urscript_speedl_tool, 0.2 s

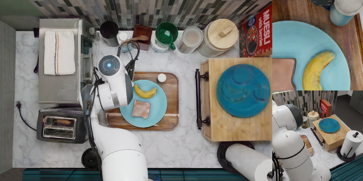R -94 984 113, 0 100 0, 15 0 99, 43. Camera 1088, -1 100 5, 100 1 0

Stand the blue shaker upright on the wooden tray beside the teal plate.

speedl(in_tool([0.011, 0.003, 0.033, 0.00, 0.00, 0.00]), a=5)
rq_move(247)
